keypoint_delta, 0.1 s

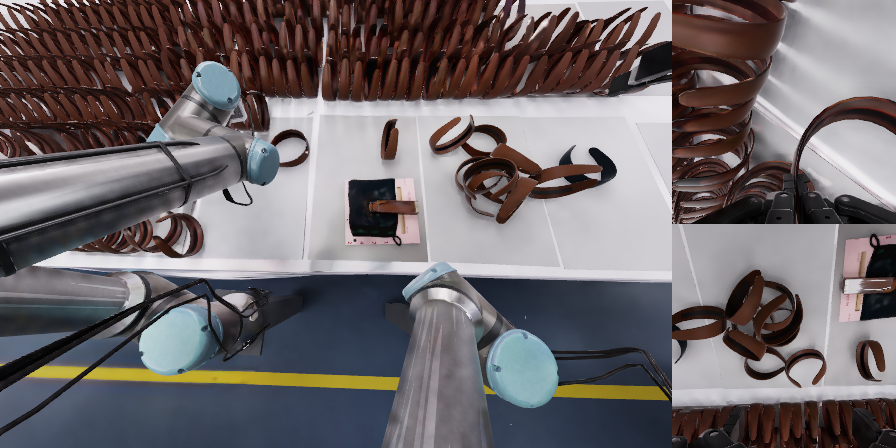R 391 213 241, 4 88 47, -100 0 8, 87. L -416 501 437, -63 73 27, 30 55 -78, 5. Camera 644, -3 95 30, 100 3 0

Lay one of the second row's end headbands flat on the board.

L476500514555529508551537500
